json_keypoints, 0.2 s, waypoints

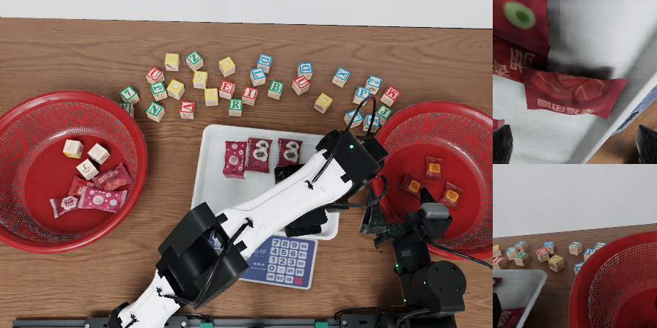R 240 -237 186, 100 6 -7, 5 -100 -9, 100. L 229 -35 137, 3 28 -96, -98 -16 -7, 80. Camera 27 70 913, 35 -4 -94, -1 -100 4
{"right": {"points": [120.8, -243.9, 194.7, 237.3, -177.3, 191.1, 243.2, -297.0, 180.8]}, "left": {"points": [226.4, -68.7, 252.1, 180.1, -42.7, 133.4, 278.9, -26.4, 140.8]}}

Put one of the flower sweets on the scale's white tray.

{"right": {"points": [120.7, -243.9, 194.9, 237.3, -177.3, 191.7, 243.2, -297.1, 181.1]}, "left": {"points": [245.8, -5.9, 296.6, 198.8, -8.8, 175.0, 287.4, 41.2, 182.4]}}
